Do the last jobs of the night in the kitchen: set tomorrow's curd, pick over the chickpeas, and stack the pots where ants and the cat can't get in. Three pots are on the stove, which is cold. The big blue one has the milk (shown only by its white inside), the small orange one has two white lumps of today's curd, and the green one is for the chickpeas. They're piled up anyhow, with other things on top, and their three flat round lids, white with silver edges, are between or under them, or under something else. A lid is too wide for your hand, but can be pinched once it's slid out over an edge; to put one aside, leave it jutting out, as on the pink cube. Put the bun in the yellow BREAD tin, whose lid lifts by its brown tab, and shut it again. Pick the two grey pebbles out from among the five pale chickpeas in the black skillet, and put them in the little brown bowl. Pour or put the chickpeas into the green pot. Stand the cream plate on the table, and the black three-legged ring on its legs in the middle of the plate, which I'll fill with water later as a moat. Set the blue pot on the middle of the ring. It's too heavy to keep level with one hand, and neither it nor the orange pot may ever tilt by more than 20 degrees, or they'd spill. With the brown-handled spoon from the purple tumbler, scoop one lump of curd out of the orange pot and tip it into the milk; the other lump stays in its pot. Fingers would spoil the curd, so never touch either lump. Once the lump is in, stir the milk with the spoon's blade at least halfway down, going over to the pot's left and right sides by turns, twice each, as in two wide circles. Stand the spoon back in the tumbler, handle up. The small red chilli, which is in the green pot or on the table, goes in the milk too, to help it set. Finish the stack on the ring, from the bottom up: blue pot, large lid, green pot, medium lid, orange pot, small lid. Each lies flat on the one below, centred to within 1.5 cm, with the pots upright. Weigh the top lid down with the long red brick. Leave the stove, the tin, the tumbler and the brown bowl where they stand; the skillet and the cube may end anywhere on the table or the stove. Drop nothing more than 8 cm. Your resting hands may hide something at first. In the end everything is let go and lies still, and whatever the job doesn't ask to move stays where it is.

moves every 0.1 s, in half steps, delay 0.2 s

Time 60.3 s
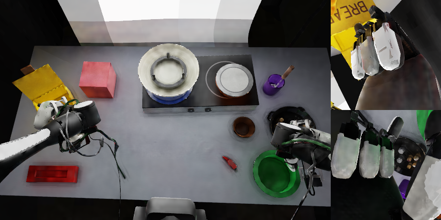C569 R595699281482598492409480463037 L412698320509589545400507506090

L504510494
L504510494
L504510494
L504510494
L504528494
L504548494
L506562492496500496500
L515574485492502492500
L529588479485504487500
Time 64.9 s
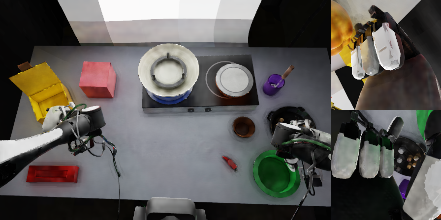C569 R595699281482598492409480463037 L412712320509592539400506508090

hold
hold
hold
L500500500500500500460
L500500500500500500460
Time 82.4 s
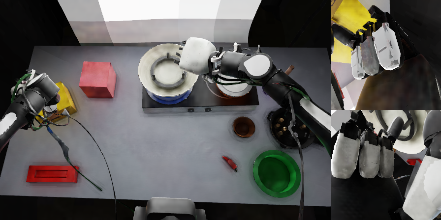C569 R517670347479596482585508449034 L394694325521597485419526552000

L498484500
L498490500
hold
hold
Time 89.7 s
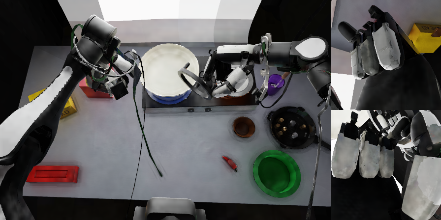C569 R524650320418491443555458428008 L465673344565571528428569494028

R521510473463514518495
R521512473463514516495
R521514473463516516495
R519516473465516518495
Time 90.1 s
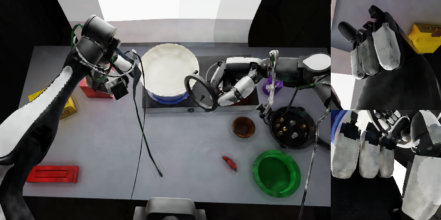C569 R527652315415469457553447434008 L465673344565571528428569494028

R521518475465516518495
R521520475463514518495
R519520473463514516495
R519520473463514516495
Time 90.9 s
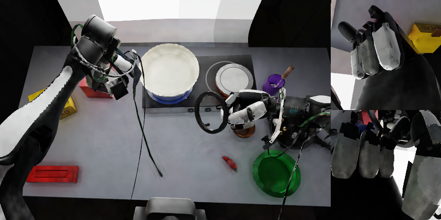C569 R535660305421438498555431453008 L465673344565571528428569494028

R507508486480508509495
R507506486483508511495
R507510486483506511495
R505510488484506509495
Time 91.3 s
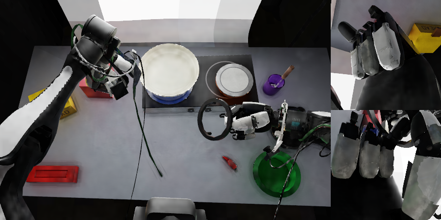C569 R537662302425434512557428459008 L465673344565571528428569494028

R502504492490504506495
R504504492490504506495
R506504492488504509495
R506508490484504509495
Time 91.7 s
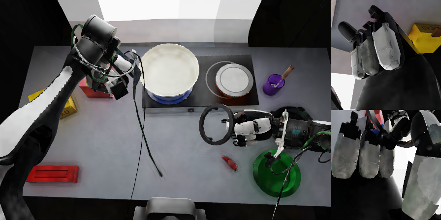C569 R538664300429433520558427463008 L465673344565571528428569494028

R502506490488504507495
R500502494
hold
hold
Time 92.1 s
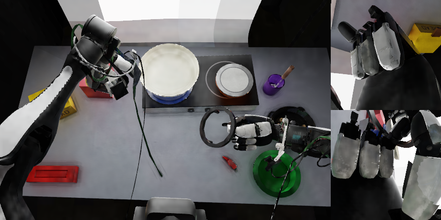C569 R539666298432432528560427468008 L465673344565571528428569494028

hold
hold
hold
hold
hold
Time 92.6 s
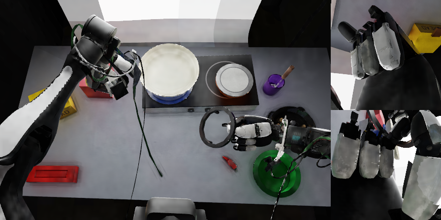C569 R539665298433431528561427468008 L465673344565571528428569494028

hold
L514514507
L531530515
L541540516
L545538512
L534526508
L518512503500500498470
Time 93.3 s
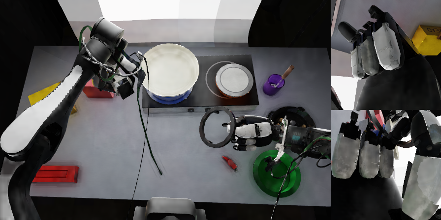C569 R539665298433431528561427468008 L469678347564571529427568494028

L508504502500500498470
L502502500500500500484
hold
hold
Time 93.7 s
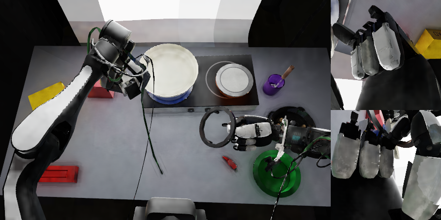C569 R539665298433431528561427468008 L473681347565570529428569494003

hold
L502486500
L502470500
L502460502
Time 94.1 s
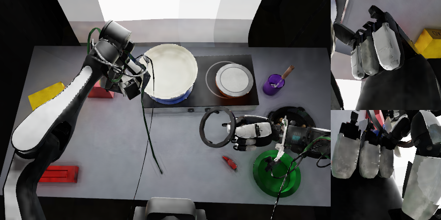C569 R539665298433431528561427468008 L472681347565571529427569494002

L502456504
L502472502
L502486500
L502496500
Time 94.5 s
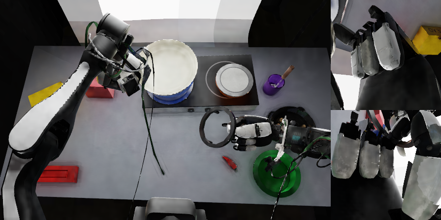C569 R539665298433431528561427468008 L472674348564571529427568493002

hold
L500496500
hold
hold
hold
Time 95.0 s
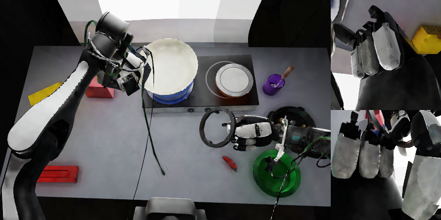C569 R539665298433431528561427468008 L472674347564571529427568493002

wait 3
L499498482498510500500
L498494464498520500500
L497490444500530500500
L493488432500536500500
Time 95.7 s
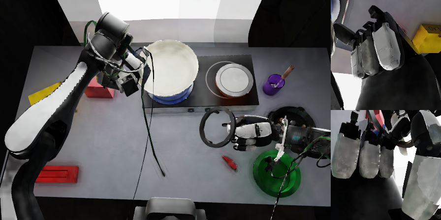C569 R539665298433431528561427468008 L473673344566571524427569498002

L490488426500538500500
L488490426500536500500
L490490426500536500500
L490490426500538500500
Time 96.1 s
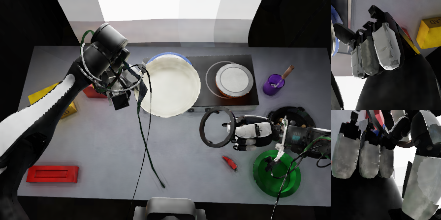C569 R539665298433431528561427468008 L472671332570571509429569514002

L493494428500538500500
L493498430500538498500
L495508432500538498500
L497516434500536500500
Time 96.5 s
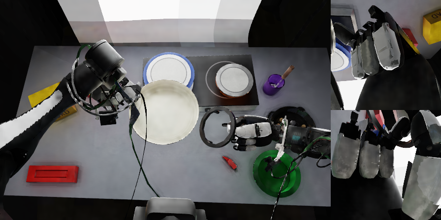C569 R539665298433431528561427468008 L471669317569571486437569535002

L497538442500536500500
L497556448498536500500
L496544468498522500500
L499550486500514500500
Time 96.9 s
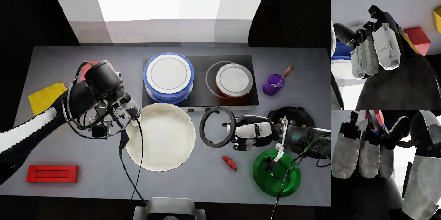C569 R539665298433431528561427468008 L471675306564570469449569551002

L502566498500512500500
L502580496498514502500
L502550496498508502500
L502550502500506502500
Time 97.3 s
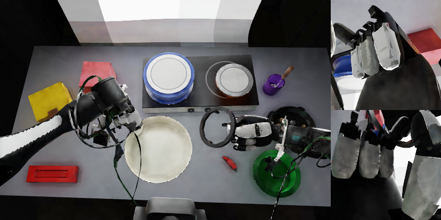C569 R539665298433431528561427468008 L471687304561570463454569555002

L504564510500508500500
L502580508498508500500
L502552504
L502550504498504502500
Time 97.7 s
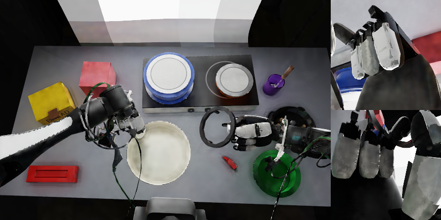C569 R539665298433431528561427468008 L472697305559570461457569558002

L504562508500506502500
L502562504498506502500
L502548498
L502538500
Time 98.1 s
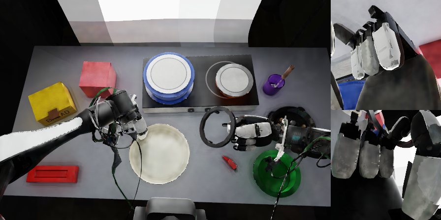C569 R539665298433431528561427468008 L472708306557571458458569559002

L502538500
L500526498500502500526
L498512496500500500526
L498506498500500500519
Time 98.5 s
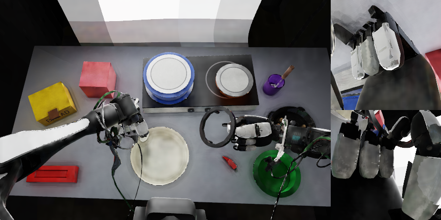C569 R539665298433431528561427468008 L473714306557570457459569559004

L500506500500500500512
L500508500500500500509
L500508500500500500507
L498508500500500500506
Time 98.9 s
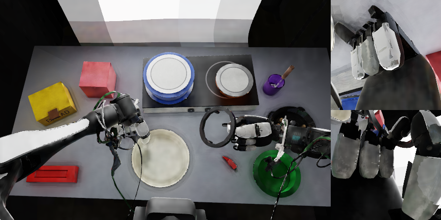C569 R539665298433431528561427468008 L473713306557570457459570559017

L498508502502500502506
L498508502502500502506
L487488511502502500506
L473468519502502500505
L461454526500498502505
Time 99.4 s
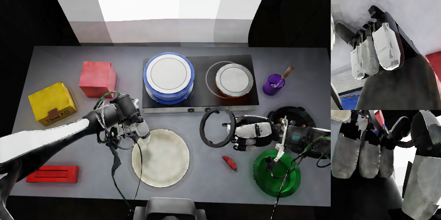C569 R539665298433431528561427468008 L473712306557570457459570558018

L457448528500496502505
L473470517
L484490509
L492502498
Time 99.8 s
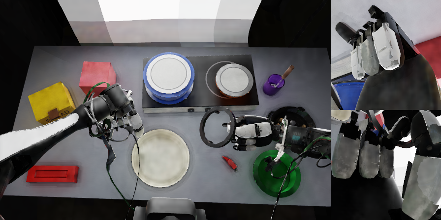C569 R539665298433431528561427468008 L467703311558570458460569560020

L496504496
L496504498
L496504498
L498504496
L498502498
hold
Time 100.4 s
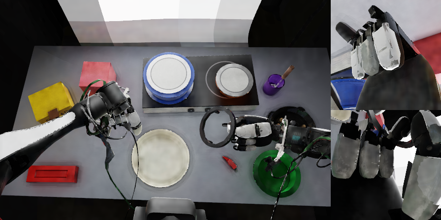C569 R539665298433431528561427468008 L467703311557570458459569559020

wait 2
R470504499 L496488502506496498507
R442510501 L492474504512492495507
R444508499 L490476500512494495506
R440510497 L488470503514494495511
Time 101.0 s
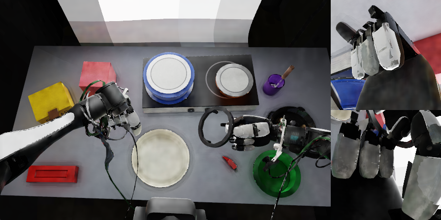C569 R536666299432432528560427467008 L466703311559571460458569560021

R432514497 L488464505516492493511
R424512498 L488458507518490491509
R442510497500498500495 L488470503514492493506
R440510497 L488470503514494493507
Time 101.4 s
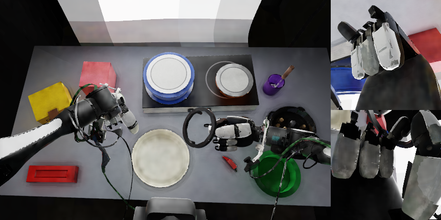C569 R524668299432432528560427467008 L464697312563571470457564563028

R432512499 L490464502516492491507
R422512500 L490458504519492489506
R440510495 L490470502514494493505
R440510495 L490476500510496496505
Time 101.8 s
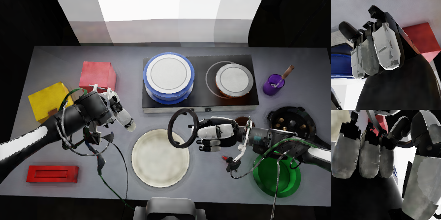C569 R513670299432432527559427466008 L463691313569570482456560567031

R434512497 L492478502510496494500
R432510499 L496478502510496494500
R438508495 L494480502510496496500
R462506496 L498486500506498496500
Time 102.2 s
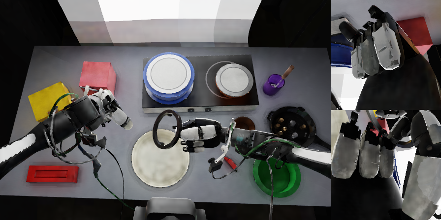C569 R501673299432432527559427466008 L461687313572569489456557569032

R470504497 L500494500
R472504499
R472502499
R474502497
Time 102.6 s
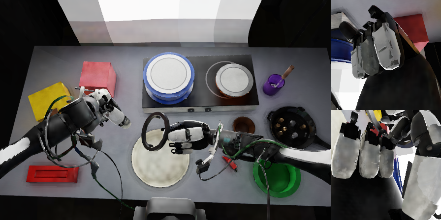C569 R493674299432432528560427467008 L460685314573568492456556571032

R478504497
R480502499
R482502501
R482502501
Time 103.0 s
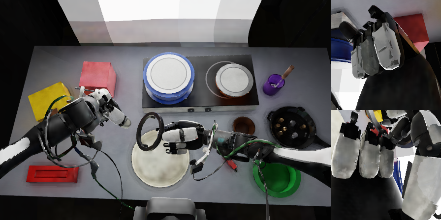C569 R489675298432432528560427467008 L460685314573568492456556571032

R484502499
R490502500
R496500500
hold
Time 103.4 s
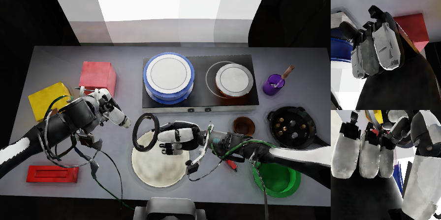C569 R486675298432432528560427468008 L460685314573567492456556571032

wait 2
L514510497
L524518497500502500500
L524520493
L522520493
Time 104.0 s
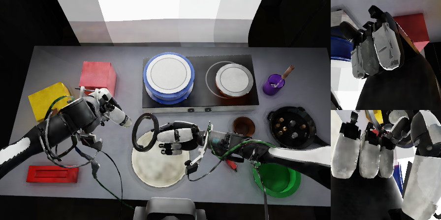C569 R486675298432432528560427468008 L462685314574567494456555571032

L518518495
L518516495
L512512497
L510512498
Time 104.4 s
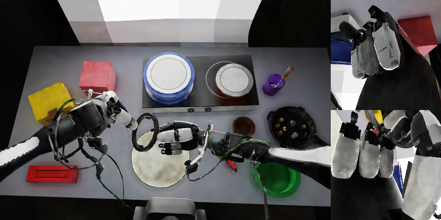C569 R486675298432432527560427468008 L466688313574567493457556571032

L508512500
L512514497
L512514497
L508510498
